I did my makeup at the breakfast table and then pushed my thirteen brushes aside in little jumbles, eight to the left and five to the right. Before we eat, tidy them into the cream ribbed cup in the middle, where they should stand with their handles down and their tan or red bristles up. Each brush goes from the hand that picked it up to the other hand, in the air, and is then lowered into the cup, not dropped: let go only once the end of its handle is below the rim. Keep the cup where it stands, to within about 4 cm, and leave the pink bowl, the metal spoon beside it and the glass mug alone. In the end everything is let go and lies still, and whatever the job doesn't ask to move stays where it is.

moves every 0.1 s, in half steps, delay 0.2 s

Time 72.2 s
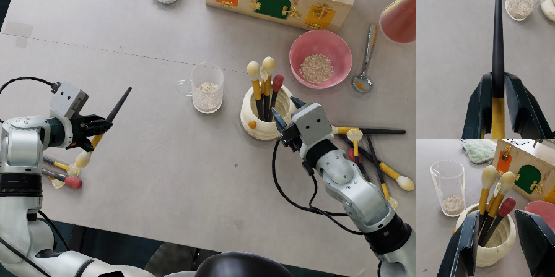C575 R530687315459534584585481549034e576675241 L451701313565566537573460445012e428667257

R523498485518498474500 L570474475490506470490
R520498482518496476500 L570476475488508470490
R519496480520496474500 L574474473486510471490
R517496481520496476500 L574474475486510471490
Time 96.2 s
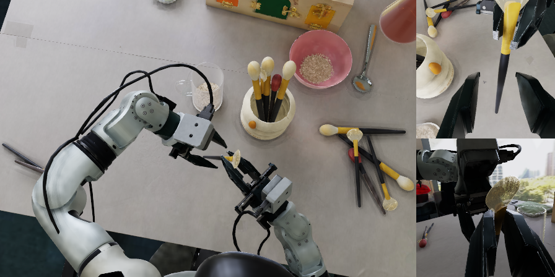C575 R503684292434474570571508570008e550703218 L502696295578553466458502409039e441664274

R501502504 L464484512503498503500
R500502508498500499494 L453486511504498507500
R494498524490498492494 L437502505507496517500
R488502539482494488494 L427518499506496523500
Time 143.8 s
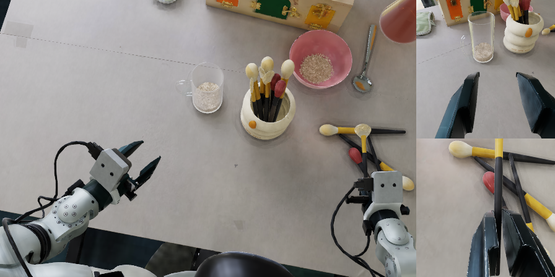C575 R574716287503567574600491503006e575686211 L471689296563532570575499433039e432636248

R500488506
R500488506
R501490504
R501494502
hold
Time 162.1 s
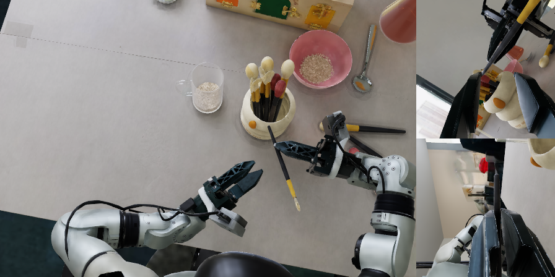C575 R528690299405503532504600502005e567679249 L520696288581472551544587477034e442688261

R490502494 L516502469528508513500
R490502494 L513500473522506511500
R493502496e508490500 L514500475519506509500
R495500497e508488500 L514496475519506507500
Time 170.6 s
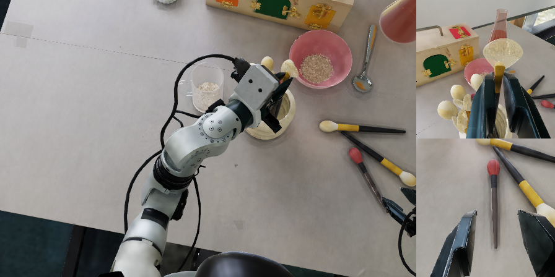C575 R585713278458560568589514543039e584665213 L531671323572522565568494427008e477685276

hold
hold
R499502504502500499487 L500508500
R498504507504500499487 L499516498
R490520517506498498493 L497536497
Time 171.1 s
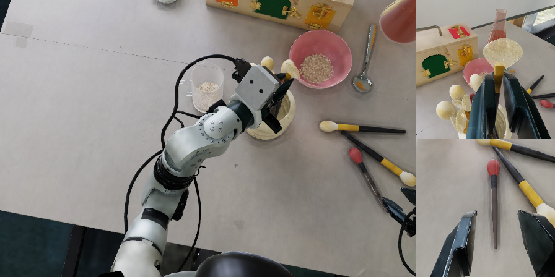C575 R585713278458560568589514543034e584666213 L532671323572522565568493427008e477686275

R486534525508498498500 L495548495
R485550527505498496500 L496552495
R486558525 L500548492
R487554520 L498548492
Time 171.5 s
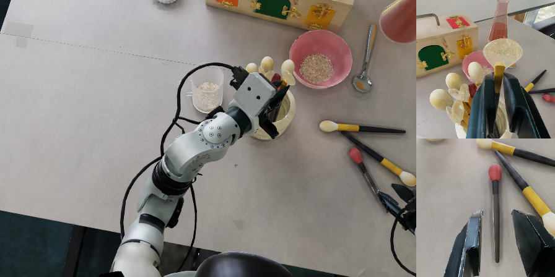C575 R583718282458556571589513543027e583671215 L531680322572524565568493427008e474691272

R489550513 L498550494
R492536508 L499542496
R491526507 L499538496
R495514505 L497526497502500499514
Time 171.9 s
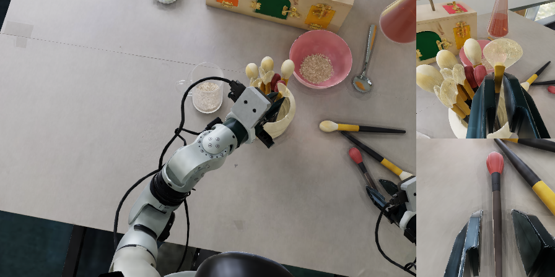C575 R580726285458557571589512543027e581677219 L531690320572523565568493427008e470695267

R495508504 L498518499502500499514
R495508504498498499474 L498508501502500499511
R493508504498498501474 L496504501
R494510502498498501488 L496502501
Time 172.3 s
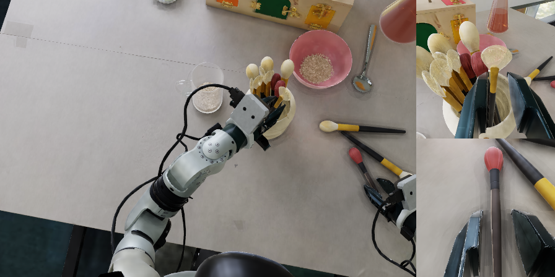C575 R580727286458557571589511543013e581678220 L531694320573522565568493427021e469697265

R494510500498498499492 L494502502
R493508498496498499492 L496500501
R493506498496498499492 L496500501
R493488498
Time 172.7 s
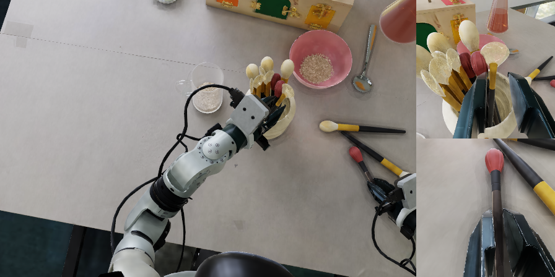C575 R581727287459556572590511543009e581678220 L531694320572522565568493427021e469697265

R495470497
R493472498
R491468505
R495468505
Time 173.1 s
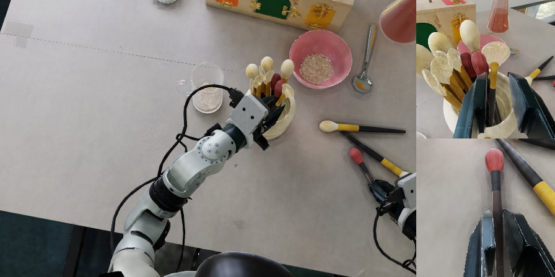C575 R580724286459559569589511544009e582675219 L531694320572522565568493427021e469697265

R497466505
R497470505
R497476503
R497478503
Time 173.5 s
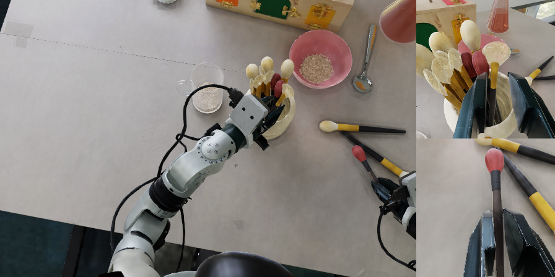C575 R580719286458559569589511544009e583672217 L530694320572522565568493427021e468697265

R497480505
R497480505
R499480504
R499482504
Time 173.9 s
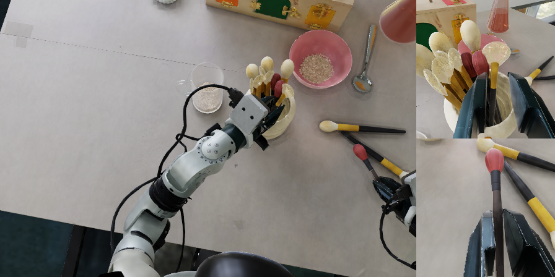C575 R580717286458559569589512544009e583670217 L530694320572522565568493427021e468697265

R499488504
R499494502
R501494502
R501494504
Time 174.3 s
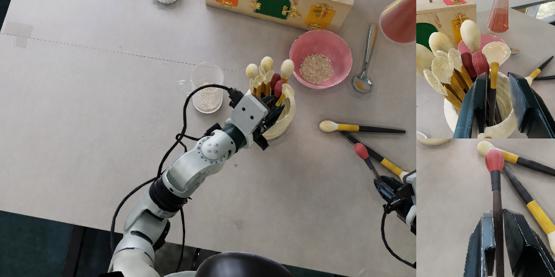C575 R580716286458559569589512544009e584669216 L530694320572522565568493427021e468697265

R501494504
R501494504
R501496504
R501496502
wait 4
R488496503507500502492 L492496494
R478492504513500503492 L484490486
R454482505527502507492 L469478469
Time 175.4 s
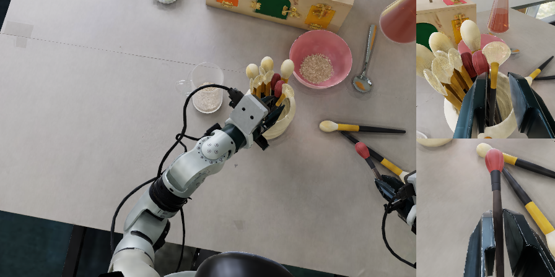C575 R580715286458557571589511544009e583670215 L530694320572522566568493427021e468698264

R431476507538504508492 L459468455
R418464512542504511492 L463468448493506491500
R415458515542504511492 L472472445487512485500
R430464511534502509492 L482482457486512485500
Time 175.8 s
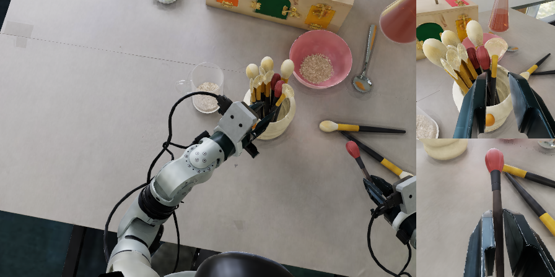C575 R570712287458542580590507543009e582671211 L523689314573522565568493427021e465699262

R431468507531502508492 L489490460484514486513
R426470504531502508492 L495498458479516485513
R421470501529502508492 L494502456477516484507
R419472500527502509492 L497504459475518484500
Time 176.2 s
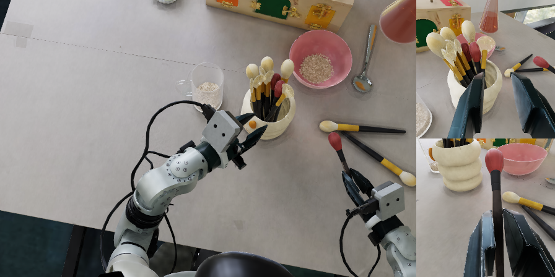C575 R559706289459522589591504541009e580676208 L520687307578521559562480424033e463700259

R416472498528502511492 L498504461475520484500
R414472497528500511492 L500506463473520485500e484500494
R418474498527498509492 L503508466473520487500e479498498
R424478496523498508492 L506504469476518488500
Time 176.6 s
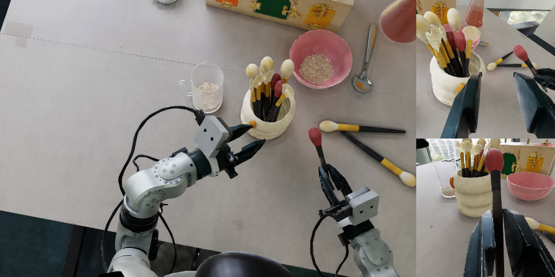C575 R545699291462501592592502538009e575684207 L519688301586521547551463423033e463701257

R435482497521498507492 L506500478480516489500
R443484495516496506492 L505504480483514492500
R453488494514496505492 L505502482486512494500e478494502
R461492494509496504492 L508500483483514492500e475490507
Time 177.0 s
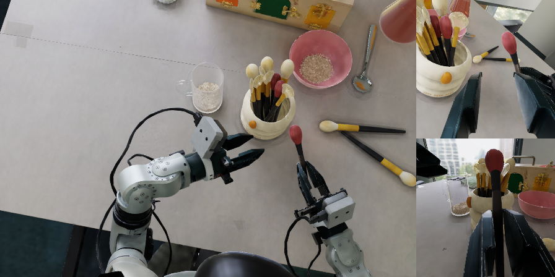C575 R537696292463489592593501538009e571690208 L519688298590521539544453423033e460700258

R463494496509496504492 L512500482481516491500
R465494495507496504492 L514500482478518489500
R467494494507496502492 L512496484481516491500
R475496492 L507498488486512494500
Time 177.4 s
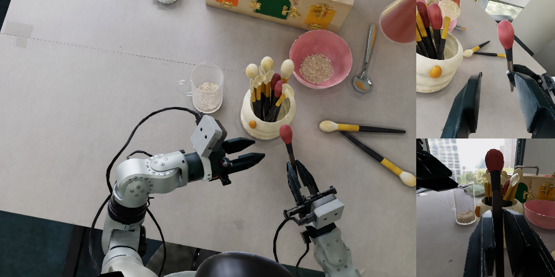C575 R533695292463484591593501538009e569692209 L520688296593521530537445425033e458699259

R479498493 L509498489486514494500e483486515
R483500492 L514496492482518495500e484480523
R484500494 L516494491484516494500
R484500494 L512494492488510493500
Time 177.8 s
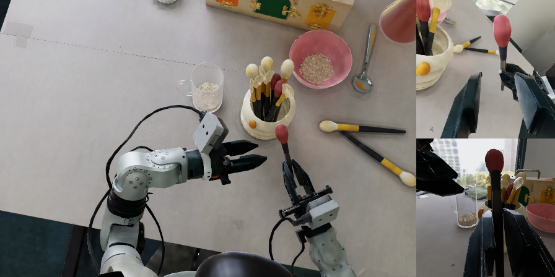C575 R532694292463482591593499538009e568693209 L521688295596521520529438427033e457698261

R484500494 L505498495493506496500
R486500494 L503496497495504497500
R491498496 L501496498
R495498497 L501496498
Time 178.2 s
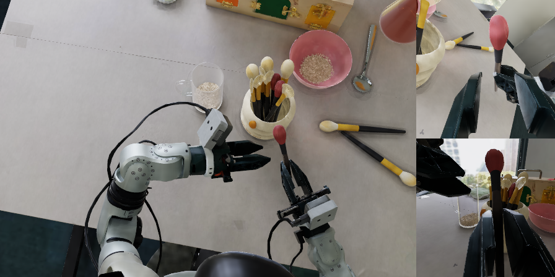C575 R530694291462482591592500539009e567694209 L522688294597520517526435429033e456696263

hold
hold
hold
hold
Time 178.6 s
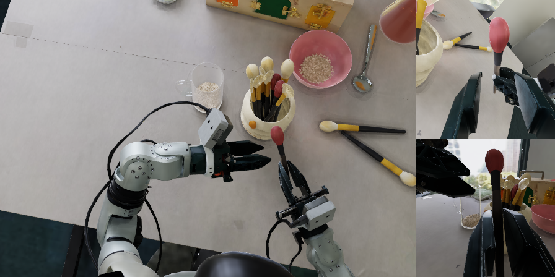C575 R529694291461482590592500539009e567694209 L522688294597520516525434429033e456696263

L502498501498498499500
L504498501
L518498503493496496500
L531500508490496494500
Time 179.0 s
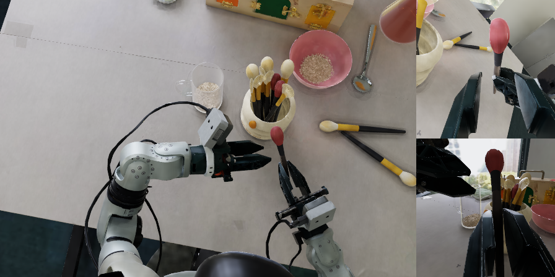C575 R529694291461482590592500539009e567694209 L523688294597520516525433430033e458696263

L537502506490496494500
L533506507496496499500
L525508508
L521506507
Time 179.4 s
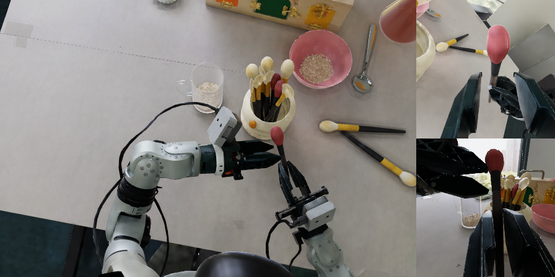C575 R529694291461482590592500539009e567694209 L528688295597518516524429434033e461697264

L514504505
L507502504
L503502503500500500467
L502500501500500500467
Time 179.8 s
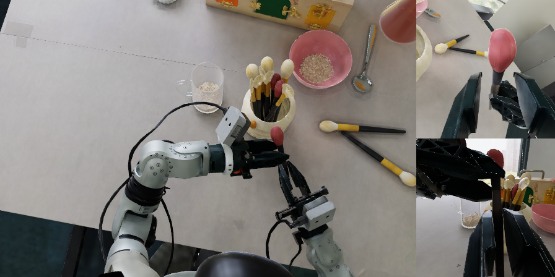C575 R529694291461482590592500539009e567694209 L530688295597519517525429434033e463697264

L502500501500500500481
L502500501502498499491
L502500501502500499491
L501500502502500499491
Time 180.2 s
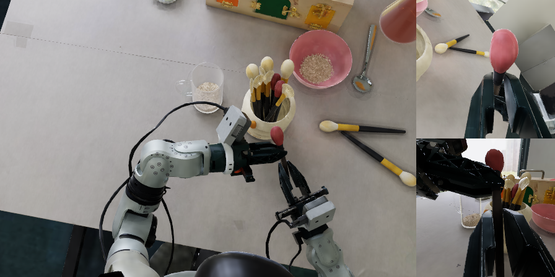C575 R530694291462482591592500539009e567694209 L531688295597519517525429434010e463697264

R500500500501500502531
R500500500500500500531
R503502495500500500523
R506504490500500500505
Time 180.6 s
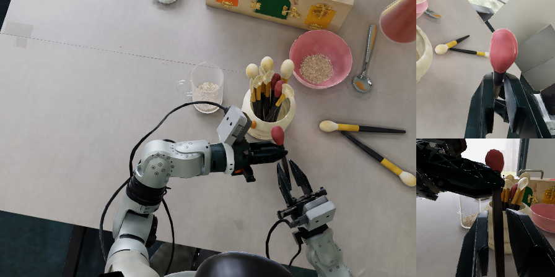C575 R530694291462481591592501539035e567694209 L531688295597518517525430434010e463697264

R509504481
R511504474
R517504470499498496500 L500498500
R516502469499496496500 L501498502501498502491
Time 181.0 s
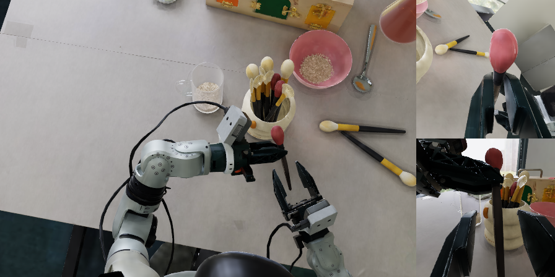C575 R531695288463482591592502538039e568692207 L531688295597518517525430434010e463697264

R519498478489488491500 L500490516509492510491
R522494488482482486500 L502482529517488516491
R526494495474478482500 L500472539525486522491
R529496498472476481500 L498470544528482526491
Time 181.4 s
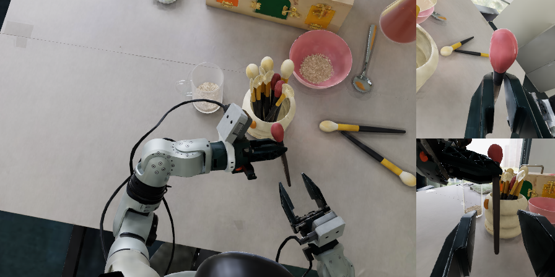C575 R534696283455491589589497545039e572686204 L531687298595522522532435431010e464695267

R536496503469476479500 L492464546530482527491
R541496507469476479500 L489462549530480527491e500456539
R556500514469480477500 L481462551530478525491
R569504518470484475500 L481464551527474524491
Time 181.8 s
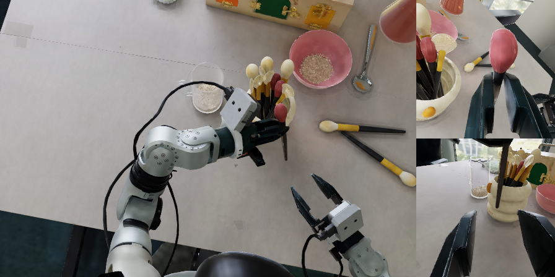C575 R539696282442514580580495559039e580673206 L530680307587531538549456425010e466689273

R582510525472494473500 L488478545521474523491
R587512530476500471500 L493490543517474524491
R578512528481504476500 L497502534512480520491
R579518530481506476500 L499502534512480520491
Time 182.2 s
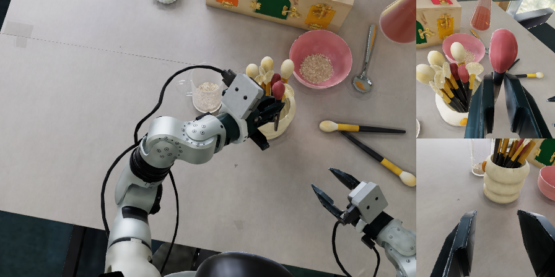C575 R552698286439538570573493568039e584665212 L528675316574537556566476429010e467682278

R582524533480508472500 L500502537512480522491
R576522533482510474500 L501500533511482518491
R577528533477508469500 L499504525508486514491
R576530535474506468500 L497502518507490509491
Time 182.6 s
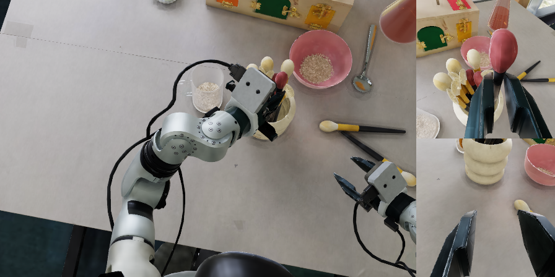C575 R561702290446551566573491567039e584665217 L529675320565540564573488433010e470680280

R562520529482504474500 L499496513505494505491
R557526519480504472500 L498494509
R553520521480500472500 L500494506
R548512522485500475500 L499494504
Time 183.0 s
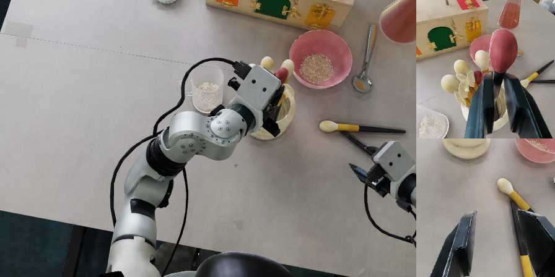C575 R569707295454567558571488569039e584666226 L528677322561542567576493436010e471679281

R548514516483500476500 L499492504
R539510514485498477500 L499494502
R536504517488498478500 L499494502
R534504511491500482500 L499496502
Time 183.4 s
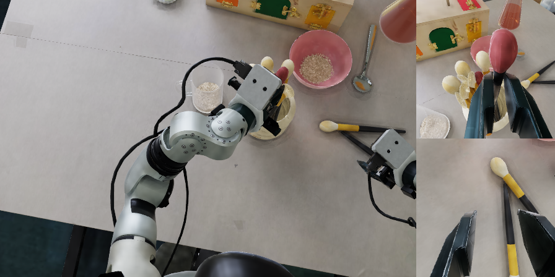C575 R574710298462579549566486574039e582666232 L529676322561541568576493436010e471679281

R527500509495502489500
R522496513497500488500
R523494514496498487500
R523494516496498485500
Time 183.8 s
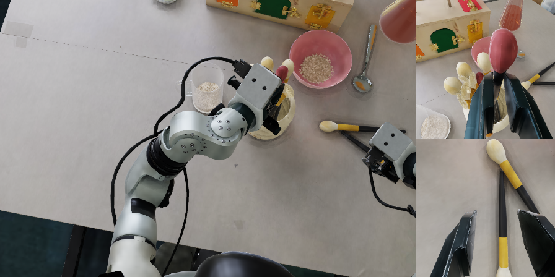C575 R577713299467585542563486576039e581666237 L528676322560541568577493436010e471679281

R524496512496500487500
R520492511497502490500
R515488510500502494500
R513486509
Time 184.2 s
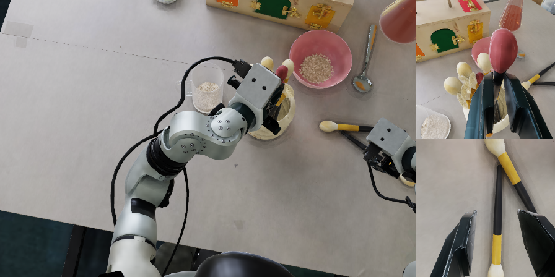C575 R579715300472589537560485579039e579666240 L528676322560541568577493436010e471679281

R510486508
R509484510
R509484510
R508486508
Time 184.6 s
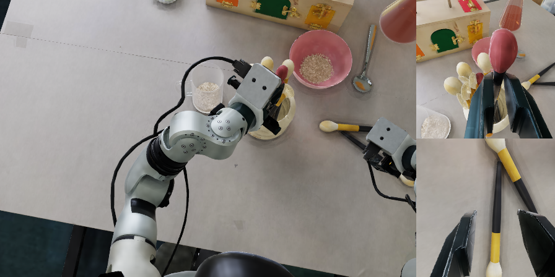C575 R579715300473589537559485579039e579666241 L528676322560541568577493436010e471679281

R504492505
R503494503
R502496501
hold
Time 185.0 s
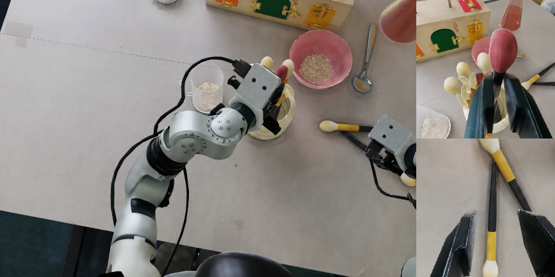C575 R580713301474589538560484578039e579665241 L528676322560541568577493436010e471679281

hold
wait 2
R505502495500500500488 L499508498
R512504490498500499488 L499518498
R520526484496500499493 L501538496
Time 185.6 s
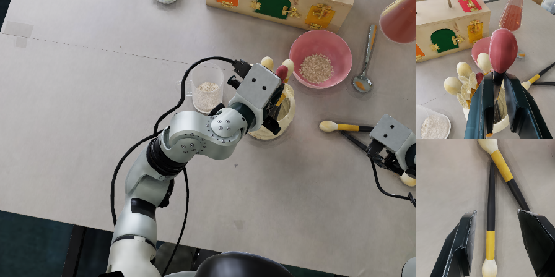C575 R581713301475589539560483578034e579665241 L528676322560541569577493436010e471680280

R526548480493502498500 L500552494
R519564486493502498500 L500560492
R509568495 L498558492
R504562501 L498556494
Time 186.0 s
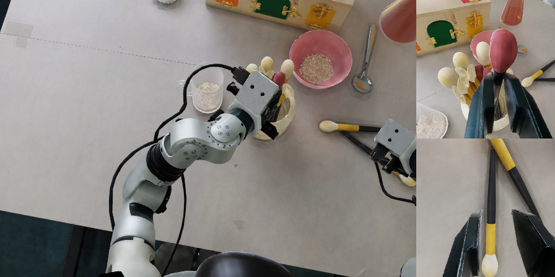C575 R583718299475589537560485578028e578667242 L528684321560542568577493436010e469684278

R508554500 L498556494
R508538498 L499548496
R507526496 L499542496
R505512496 L499528496502500499514
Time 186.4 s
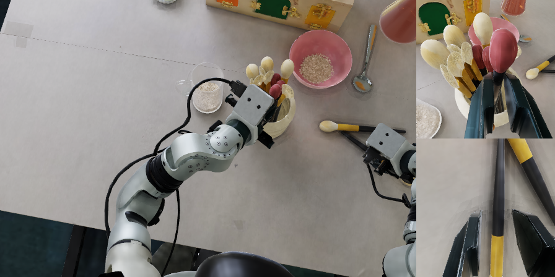C575 R583727300474590536560486578028e575671246 L528694320560542568577493437010e466689274

R503512495 L498522499500498500512
R501514496498500499473 L498512499500498500509
R501516496498500499473 L498508499
R501514496498500499487 L499508496
